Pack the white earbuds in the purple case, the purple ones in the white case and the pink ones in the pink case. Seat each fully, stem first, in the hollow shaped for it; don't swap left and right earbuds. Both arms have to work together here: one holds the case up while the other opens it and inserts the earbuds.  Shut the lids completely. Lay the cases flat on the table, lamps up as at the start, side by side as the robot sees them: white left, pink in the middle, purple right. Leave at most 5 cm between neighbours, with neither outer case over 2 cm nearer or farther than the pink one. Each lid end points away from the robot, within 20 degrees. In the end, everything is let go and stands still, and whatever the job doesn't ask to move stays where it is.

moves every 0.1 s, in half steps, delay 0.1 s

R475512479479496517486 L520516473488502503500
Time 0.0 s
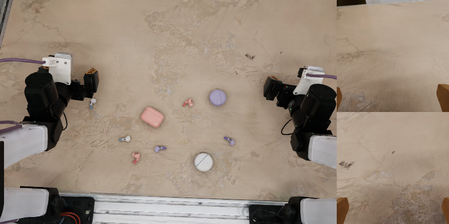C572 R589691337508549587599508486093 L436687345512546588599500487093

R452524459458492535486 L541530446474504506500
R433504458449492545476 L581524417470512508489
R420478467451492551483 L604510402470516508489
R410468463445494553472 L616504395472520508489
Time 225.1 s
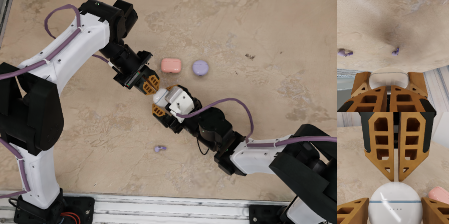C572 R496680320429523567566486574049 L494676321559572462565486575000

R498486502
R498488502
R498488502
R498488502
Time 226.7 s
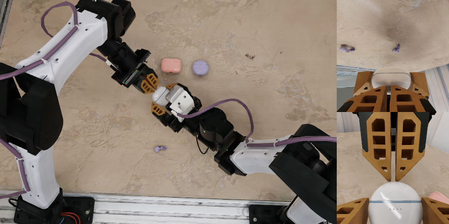C572 R496677320429518568566486574049 L493673321559571461565487575000

R502516498494500494500 L501464490
R502522498492500492500 L511462487504498500500
R502522498492500492500 L517452489508498498500
R502522498492500492500 L527458484510498497500
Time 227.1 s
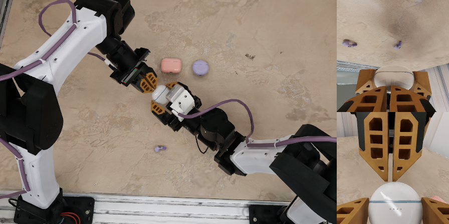C572 R495675320428517568566486574049 L493671320558571460565490576000

R502520498494500494500 L529464480510498497500
R502514498 L523466485512498495500
R502510498 L518472491512498495500
R502508500 L514480497514496493500
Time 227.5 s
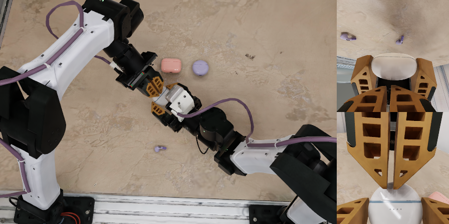C572 R496677320429520567566486574049 L496670316556571458566492575000

R500506500 L516486497514496493500
L516484499514498493500
L516480501514498491500
L514482501514498491500
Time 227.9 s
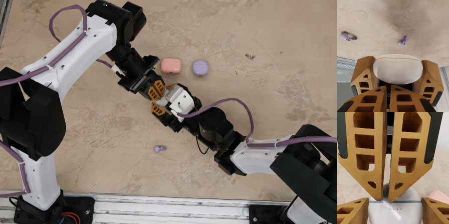C572 R496678320429520567566486574049 L497672315556571457566494575000

L512484499514498493500
L512480499514498493500
L512474503516498491500
L510470505516498491500
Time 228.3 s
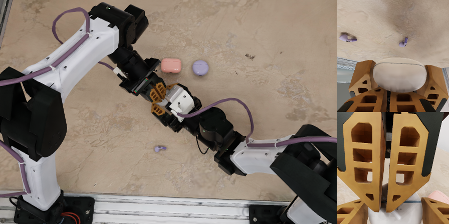C572 R496678320429520567566486574049 L498673314555571457566494575000

L508470506516498491500
L508470506514498491500
L508470506514498491500
L506472506512498493500
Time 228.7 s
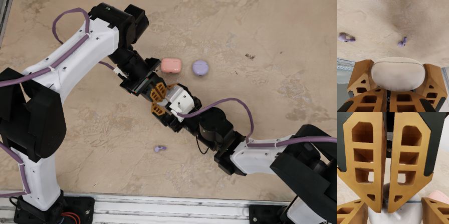C572 R496678320429520567566486574049 L498673314556571458566492575000

L506482504508498494500
L504494502
hold
hold
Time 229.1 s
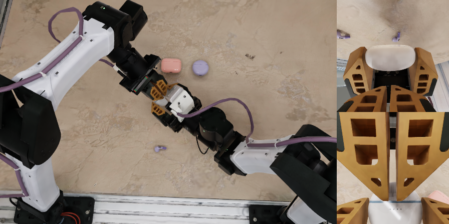C572 R496678320429520567566486574049 L499669314559572462565487575000

hold
hold
hold
hold
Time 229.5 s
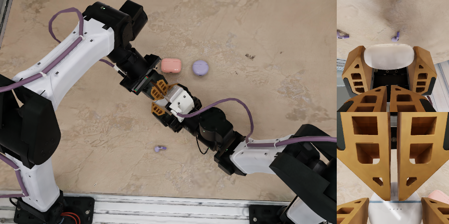C572 R496678320429521567566486574049 L499669315559571462564486575000

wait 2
L500510502502500504500
L502518506506500506500
L504524504506500508500
L504526502508500508500
L498526506508500508500
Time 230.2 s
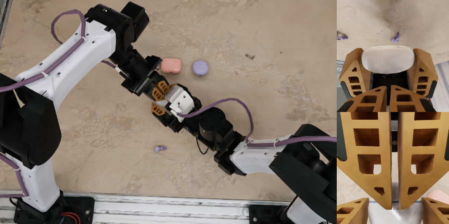C572 R496678320429521567566486574049 L500671314559571462564486575000

L493526512508500508500
L489522519508500508500
L485526519506498508500
L485524515504500508500
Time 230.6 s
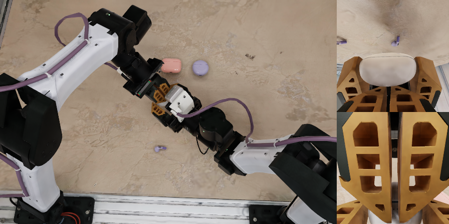C572 R496678320429521567566486574049 L500673314559572463565486575000

L487524513502500508500
L487520513502500508500
L489520513502500508500
L487520511502500508500
L487520511502500508500
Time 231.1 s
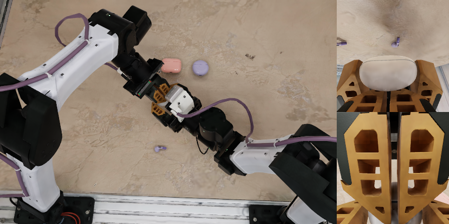C572 R496678320429521567566486574049 L500674314558572463565486575000

L485516511502500508500
L485512511
L487508511
L487504511
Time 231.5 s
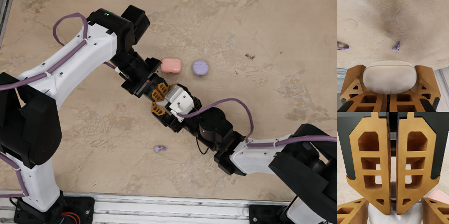C572 R496678320429521567566486574049 L499675315557574465565486575000

L483502513
R500496500 L479500515
R500496500 L477504519
R500496500 L477506519500502504500
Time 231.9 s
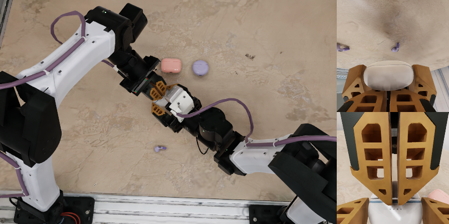C572 R496679320429521567566486574049 L498674316557574465565485575000

R500494500 L481510517
R500494500 L485514513
R500494500 L486512509
R500494500 L488508507498502502500
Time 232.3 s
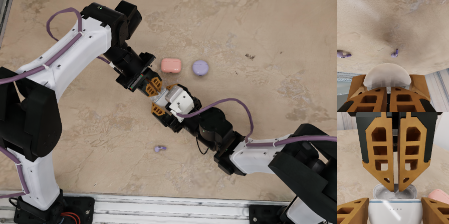C572 R496679320429521567566486574049 L495676320557575466564485575000

R500496500 L492502502
R500496500 L494498500
R500496500 L498498498
hold
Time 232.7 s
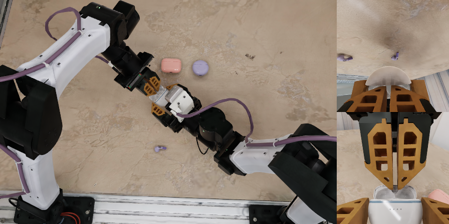C572 R496679320429521567566486574049 L494677321557575466564485575000

R500496500 L498498498
L498498498
L498496498
L498496496
L498498494
L498500496
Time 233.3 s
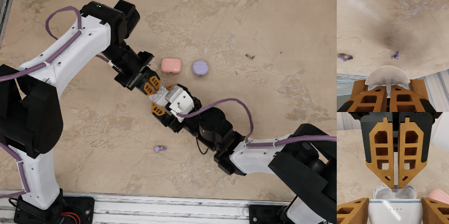C572 R496679320429521567566486574049 L494677321557575465565486575000

hold
hold
hold
hold
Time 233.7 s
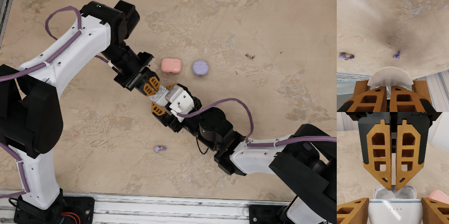C572 R496678320429521567566486574049 L494677320556575464565487575000

hold
R510498507498486498500 L486480497498504502500
R519494513498472498500 L472462494496506502500
R544486541498468498500 L462448506506516502506
R557486557498466496500 L459448512514524499506
R564488562498464494500 L476470507528548500509
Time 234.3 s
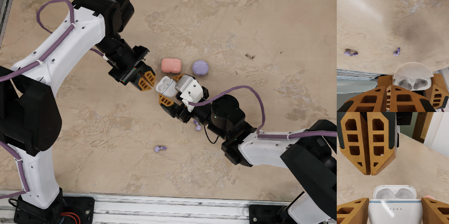C572 R502674327424518563562488578049 L490671323555576465568484572001

R564490558498460494500 L494494494536566500507
R563494554496458494500 L509512481542584502508
R561500553494458494500 L520518473548596501505
R561512557490462495500 L526520468550602501509
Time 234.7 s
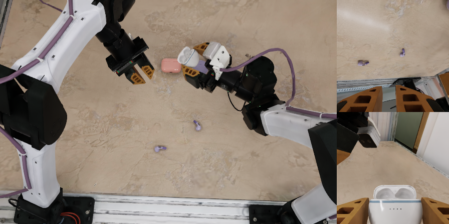C572 R514665341419513557556485582049 L488668325548581466582474551009

R564528560486466495500 L524520471548606499506
R555538553484472495500 L523520481546608499509
R549538545484478495500 L523522487544610499506
R523546519484482495500 L523524489540612502509
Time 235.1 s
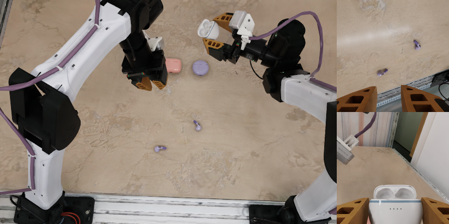C572 R526657356413509549547480586049 L494670320530589466594467497019

R506554500482486495500 L525524487538612502507
R497562488480488495500 L525522489536614504510
R497564490480492495500 L523522487534614506506
R498560494480494497500 L527520490534614506500
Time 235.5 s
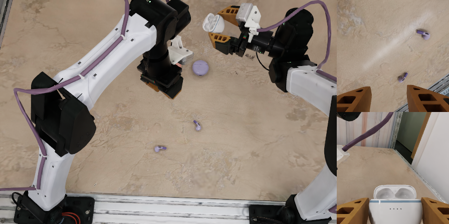C572 R529655359411509544542479588049 L500674318511596474573474437033

R500560496480494497500 L528520492534614506500
R500552498482496497500 L532520496534616506500
R502532498488498497500 L538520502536616504500
R502510500 L540524504534616504500
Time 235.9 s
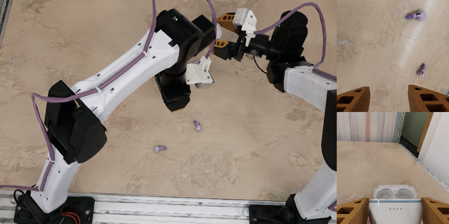C572 R529662358410514541539485591049 L504677314496599485527486405034

L540526502532616506500
R502496502 L540522504533616510500
R502496502 L542514506533616510500
R502496500 L546510505531614512500
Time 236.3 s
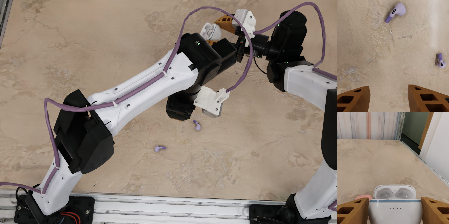C572 R529663358410515541539486591049 L508681312487599498478495403034

R500496500 L548508503531612514500
L550506501529602514500
L550510497527594514500
L544518495523572511500
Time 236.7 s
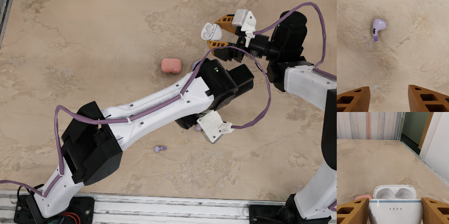C572 R529663358410515541539486591049 L513685309482597515430498428034

L536530492518552507500
L526530494514532503500
L520526497510518499500
L518516503510510495500
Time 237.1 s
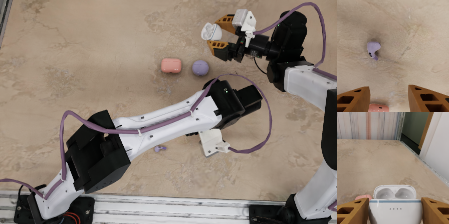C572 R529663358410515541539486591049 L517689306481595526412495453034

L514510505508506496500
L512508503508504496500
L512506501508502496500
L512506501508502496500
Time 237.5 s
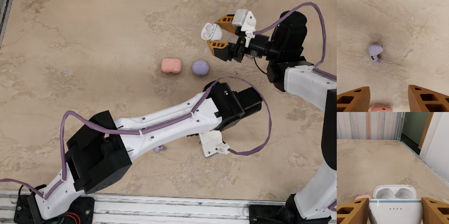C572 R529663358410515541539486591049 L518690306482595527411496455034

L510506501508502496500
L510502501506502496500
L508498502
L506494504
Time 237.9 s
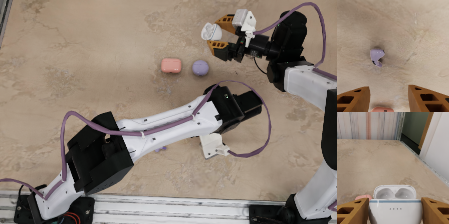C572 R529663358410515541539486591049 L519692306483594529410497456034

L502492502
L500492500
L500492498
L500492498
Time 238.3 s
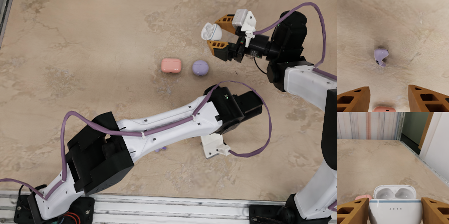C572 R529663358410515541539486591049 L519692307484594530410498457034

L500492498
L500492498
L500492500
L500492500
L498492500
L500492500
L498494500
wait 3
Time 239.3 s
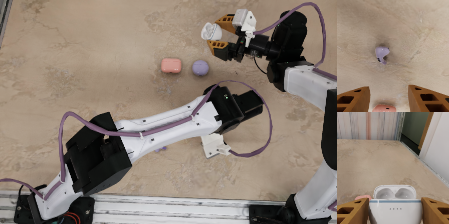C572 R529663358410515541539486591049 L519691307484594531410499457034

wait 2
L510516493500504500500
L523532487500508500500
L529544482500510500495
L535556480500512498495
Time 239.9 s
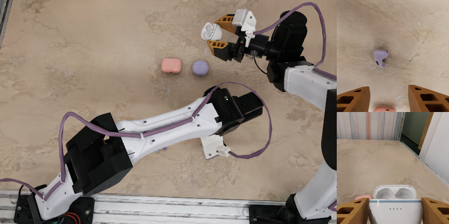C572 R529663358410515541539486591049 L519692306484594530410499457034

L523566487500508502500
L512570495498506504500
L506566502498504506500
L504564502498502506500
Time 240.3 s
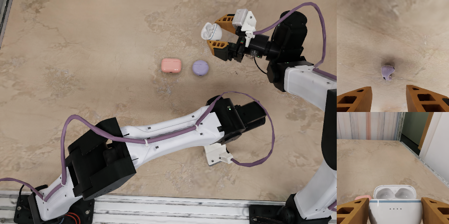C572 R529663358410515541539486591049 L522695303488594532408501461030

L502556502496502508500
L502552502496502508500
L502548502496502508495
L502544502498502506495
